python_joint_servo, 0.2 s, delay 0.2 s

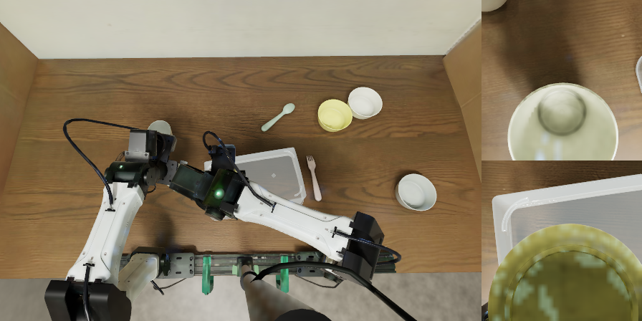R joints 66 100 91 -69 25 62, 220 53 203, 45 -1 -89, 1 -100 1, 62. L joints -4 70 50 -47 4 7, 271 222 138, 36 -8 -93, -18 -98 2, 92. Camera 33 15 910, 32 0 -95, -1 -100 0
right.servo_j([1.154, 1.747, 1.590, -1.196, 0.439, 1.082])
right.gripper.move(0.062)
left.servo_j([-0.078, 1.227, 0.875, -0.826, 0.077, 0.114])
left.gripper.move(0.092)

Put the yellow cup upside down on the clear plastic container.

right.servo_j([1.155, 1.750, 1.590, -1.196, 0.445, 1.088])
right.gripper.move(0.021)
left.servo_j([-0.081, 1.238, 0.839, -0.824, 0.047, 0.103])
left.gripper.move(0.093)
